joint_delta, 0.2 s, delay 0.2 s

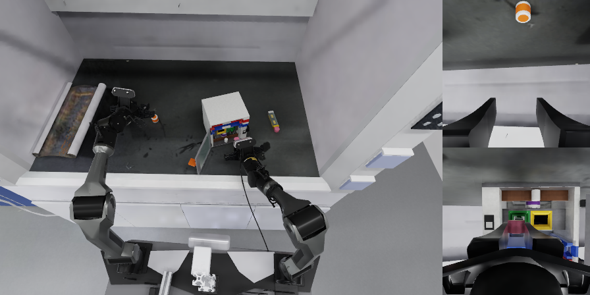R joints 29 101 -55 23 -20 -17, 451 -87 78, 88 31 -37, -33 94 0, 21. L joints 7 101 -92 -22 32 26, 522 309 202, 84 -11 -53, 12 99 0, 46. Camera -86 -37 940, 51 2 -86, 6 -100 1

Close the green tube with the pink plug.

R505533460526508478479 L500500500500500500501
